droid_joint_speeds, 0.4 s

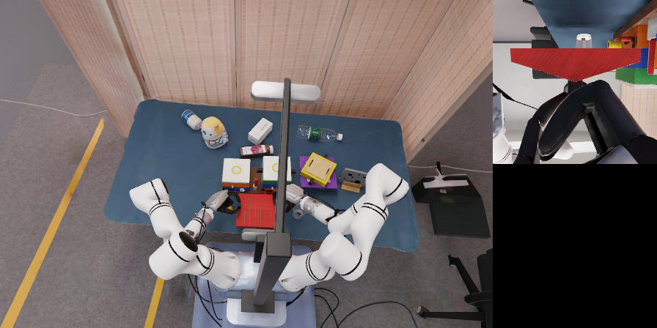R joints 63 -69 -12 -125 -53 62 -19, 277 -80 143, -35 61 -71, 87 49 -1, 18, tips -16 95 118, -32 111 145, -32 73 91, -46 74 76, -62 80 65. L joints -53 -92 26 -118 54 97 -8, 278 74 142, -2 -97 -26, 100 -2 -1, 17, tips 15 92 113, 41 111 145, 35 74 84, 48 75 70, 64 78 60. Camera -183 38 1301, 49 1 -87, 4 -100 1

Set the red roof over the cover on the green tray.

[0.22, 0.72, 0.15, 0.03, -0.17, -0.59, 0.66, 1.00, 0.000, 0.000, 0.000, 0.000, 0.000, 0.000, 0.000, 0.000, 0.000, 0.000, 0.000, 0.000, 0.000, 0.000, 0.000, -0.43, 0.53, -0.35, -0.43, -0.38, -0.30, -0.04, 1.00, 0.000, 0.000, 0.000, 0.000, 0.000, 0.000, 0.000, 0.000, 0.000, 0.000, 0.000, 0.000, 0.000, 0.000, 0.000]
